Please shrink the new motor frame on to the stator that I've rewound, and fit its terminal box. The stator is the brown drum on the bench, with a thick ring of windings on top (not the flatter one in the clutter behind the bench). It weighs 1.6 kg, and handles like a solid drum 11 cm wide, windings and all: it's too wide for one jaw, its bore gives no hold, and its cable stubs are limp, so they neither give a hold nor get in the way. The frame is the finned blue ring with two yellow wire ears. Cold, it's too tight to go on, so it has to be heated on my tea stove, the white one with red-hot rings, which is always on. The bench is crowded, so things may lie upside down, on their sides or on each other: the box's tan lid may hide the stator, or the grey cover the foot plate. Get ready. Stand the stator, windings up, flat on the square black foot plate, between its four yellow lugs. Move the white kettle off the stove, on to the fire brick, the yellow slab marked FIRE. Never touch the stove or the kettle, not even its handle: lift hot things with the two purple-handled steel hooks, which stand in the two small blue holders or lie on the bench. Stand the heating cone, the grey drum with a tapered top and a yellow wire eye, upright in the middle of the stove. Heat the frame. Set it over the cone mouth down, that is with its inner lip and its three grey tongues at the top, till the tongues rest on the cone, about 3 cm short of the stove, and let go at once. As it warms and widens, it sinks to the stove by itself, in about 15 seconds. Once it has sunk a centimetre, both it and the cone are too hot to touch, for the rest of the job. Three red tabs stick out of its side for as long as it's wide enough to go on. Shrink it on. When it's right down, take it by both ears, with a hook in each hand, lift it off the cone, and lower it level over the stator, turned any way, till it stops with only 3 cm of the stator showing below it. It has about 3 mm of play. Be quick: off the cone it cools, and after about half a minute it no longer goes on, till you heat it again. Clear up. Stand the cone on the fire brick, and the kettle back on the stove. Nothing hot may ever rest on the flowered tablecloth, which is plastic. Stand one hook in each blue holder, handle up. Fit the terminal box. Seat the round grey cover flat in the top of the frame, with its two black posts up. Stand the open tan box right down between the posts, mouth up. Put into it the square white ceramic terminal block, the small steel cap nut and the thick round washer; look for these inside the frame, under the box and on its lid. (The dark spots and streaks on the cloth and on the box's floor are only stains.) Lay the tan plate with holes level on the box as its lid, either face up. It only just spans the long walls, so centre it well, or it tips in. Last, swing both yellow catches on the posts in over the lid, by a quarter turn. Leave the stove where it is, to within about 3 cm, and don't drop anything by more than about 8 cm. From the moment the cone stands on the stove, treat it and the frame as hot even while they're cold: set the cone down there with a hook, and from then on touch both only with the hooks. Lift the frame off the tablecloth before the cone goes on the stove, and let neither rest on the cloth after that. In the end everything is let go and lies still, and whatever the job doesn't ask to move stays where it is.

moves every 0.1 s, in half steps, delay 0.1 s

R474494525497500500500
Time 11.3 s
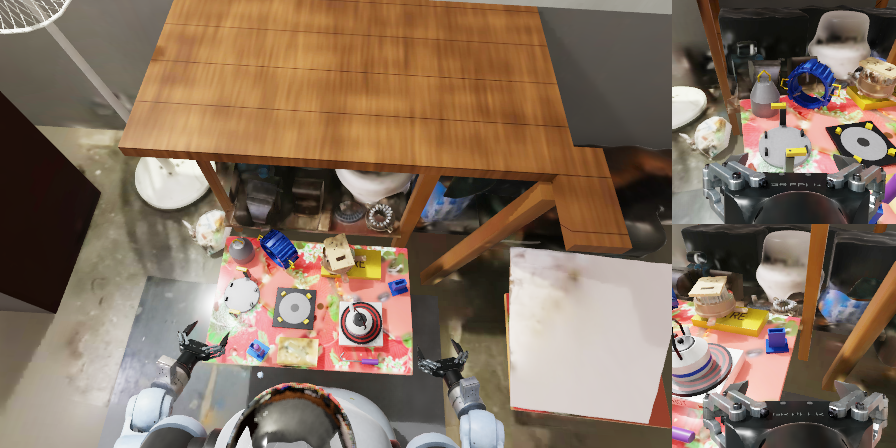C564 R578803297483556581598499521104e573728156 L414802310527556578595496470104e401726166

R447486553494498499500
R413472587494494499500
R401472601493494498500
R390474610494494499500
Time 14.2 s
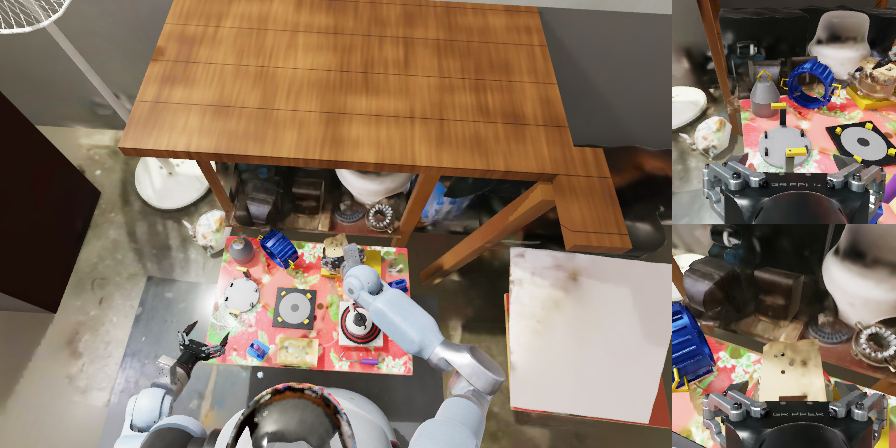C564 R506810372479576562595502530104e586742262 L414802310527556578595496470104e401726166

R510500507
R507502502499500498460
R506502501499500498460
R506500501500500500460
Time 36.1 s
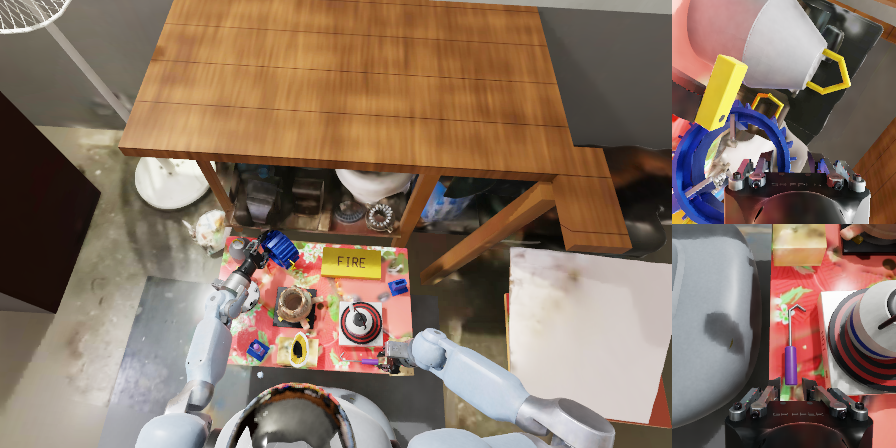C564 R540832283463593500505502600026e623713232 L453812388542519589462415536043e419763237

L507500500500500500460
L504498502500500500460
L506496501502500499469
L506496501502500499478
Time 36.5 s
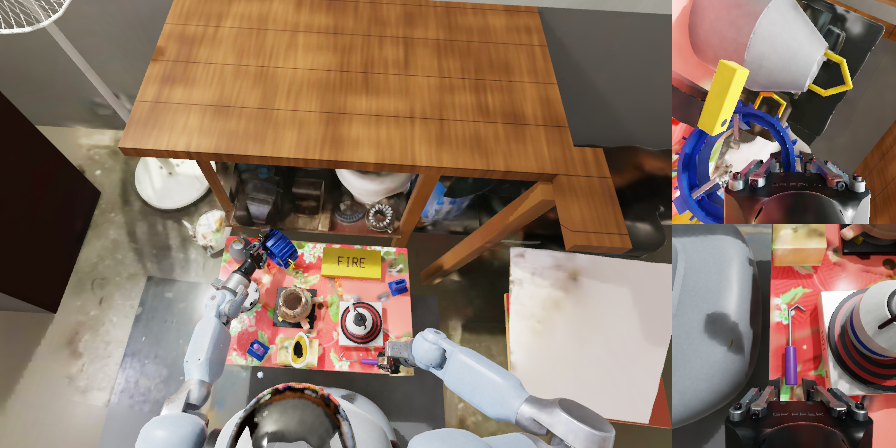C564 R540832283463593500505502600026e623713232 L453813388542520589463415537022e417762238

L506496501500500500478
L503498500500500500479
L503472500
L502450499
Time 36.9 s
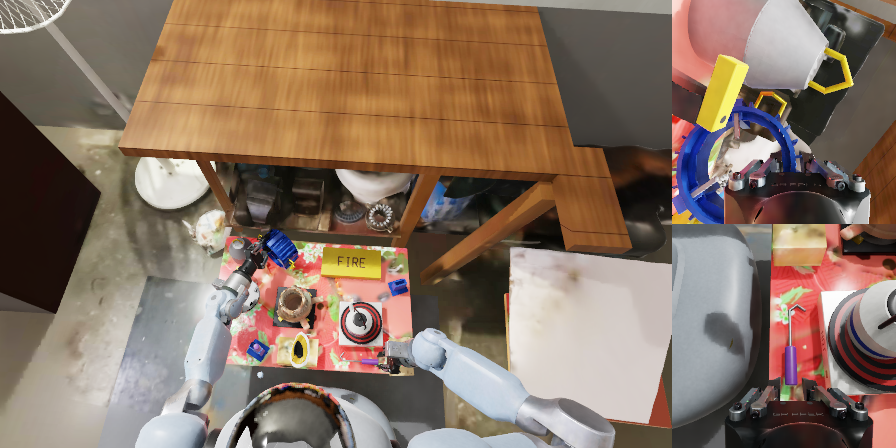C564 R540832283463593500505502600026e623713232 L454813388542520588463415537022e416762237

L507436492500506526490
L508438484495514552490e435482482
L517442477494518560490e431476492
L529444475494518560490
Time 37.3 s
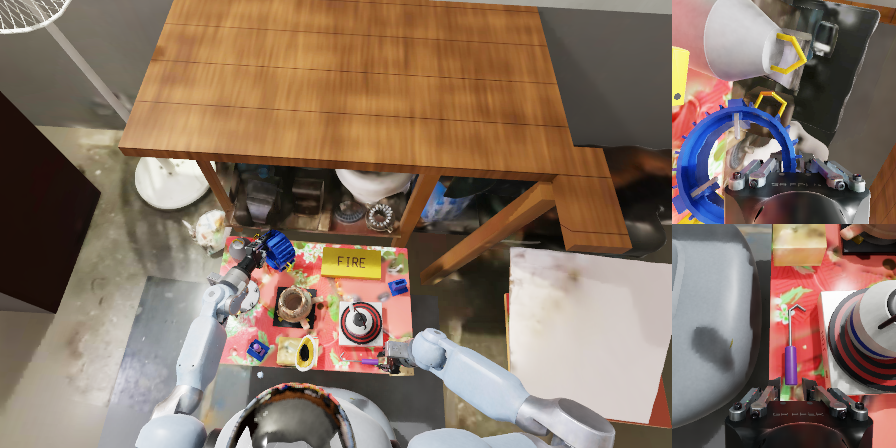C564 R540832283463593500505502600026e623713232 L454806384540536584487411544022e410760234

L534454472492520559490
L532452473494522558490
L528454474494524558490
L532460470491528557490
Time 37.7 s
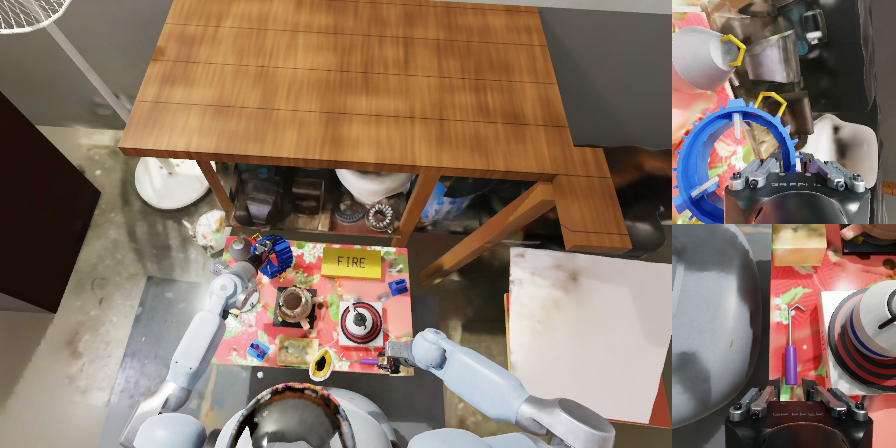C564 R540832283463593500505502600026e623713232 L457801377531559575532419550022e401756238

L536466468487532555490
L536468468486532554490
L536472465486534551490e511486573
L538476461482536549490
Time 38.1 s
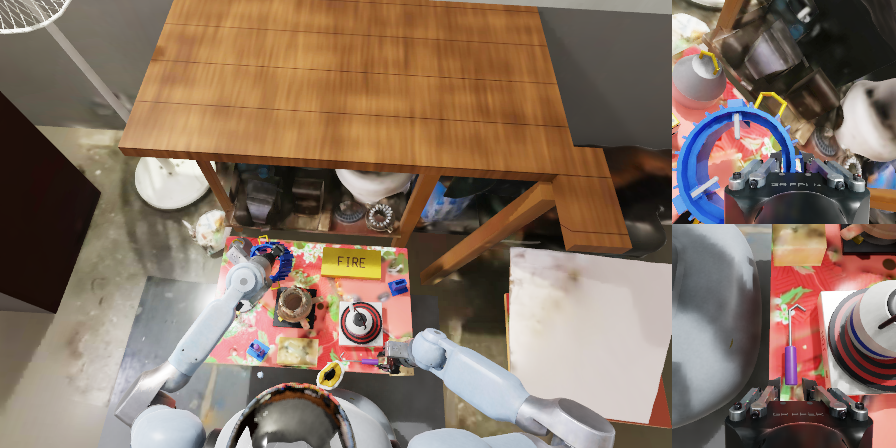C564 R540832283463593500505502600026e623713232 L462798368519578560570447547022e398752251

L548482451481538547490
L554482446481540545490
L565492424479538539490
L571496412480536536490e464362666
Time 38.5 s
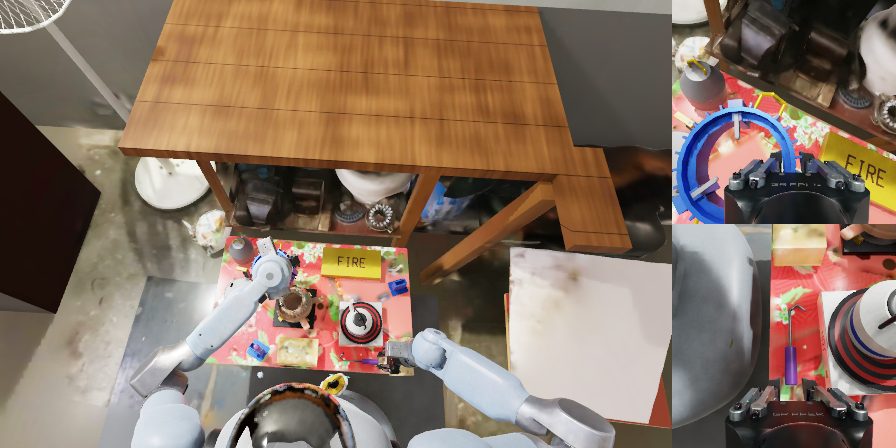C564 R540832283463593500505502600026e623713232 L471796355505590543593481530022e403747266

L566512409486528528490e469348663
L548526412494520525490e505378628
L527542444497512515490
L513544480499506506490
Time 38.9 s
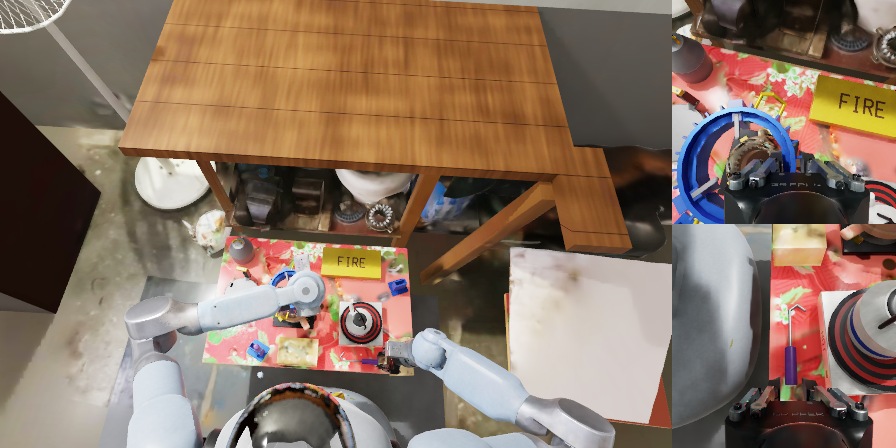C564 R540832283463593500505502600026e623713232 L485801337497594533599498515022e401728290

L495526504
L496510501e499490508
Le500486510
L499494508
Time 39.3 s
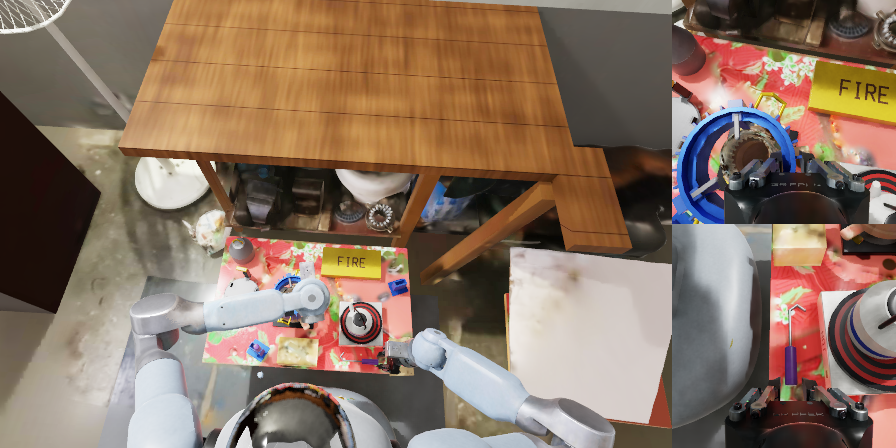C564 R540832283463593500505502600026e623713232 L486805335496595532599499513022e403727291

L496496508
L496498505
L498498504
L498498504
